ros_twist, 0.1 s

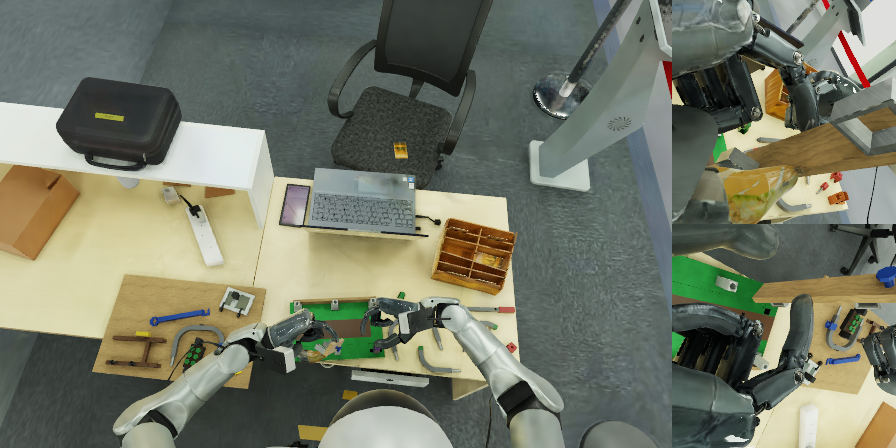R 321 -36 276, -72 63 -28, 59 77 24, 27, tips 27 109 126, 18 143 135, 2 107 74, -19 110 78, -39 109 74. L 284 55 319, -41 -86 -30, -84 49 -24, 25, tips 55 -114 113, 58 -147 129, 28 -105 68, 7 -114 72, -12 -119 68. Camera 74 43 1320, 46 1 -89, 5 -100 1

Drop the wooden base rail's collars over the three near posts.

right_twist: {linear: {x: 0.000, y: 0.000, z: 0.000}, angular: {x: 0.00, y: 0.00, z: 0.00}}
right_gripper: {position: 0.025}
right_thumb: {thumb_x: 0.000, thumb_y: 0.000, thumb_z: 0.000}
right_index: {index_x: 0.000, index_y: 0.000, index_z: 0.000}
right_middle: {middle_x: 0.000, middle_y: 0.000, middle_z: 0.000}
right_ring: {ring_x: 0.000, ring_y: 0.000, ring_z: 0.000}
right_little: {little_x: 0.000, little_y: 0.000, little_z: 0.000}
left_twist: {linear: {x: -0.017, y: -0.049, z: 0.027}, angular: {x: -0.15, y: 0.01, z: -0.12}}
left_gripper: {position: 0.000}
left_thumb: {thumb_x: 0.000, thumb_y: 0.000, thumb_z: 0.000}
left_index: {index_x: 0.000, index_y: 0.000, index_z: 0.000}
left_middle: {middle_x: 0.000, middle_y: 0.000, middle_z: 0.000}
left_ring: {ring_x: 0.000, ring_y: 0.000, ring_z: 0.000}
left_little: {little_x: 0.000, little_y: 0.000, little_z: 0.000}
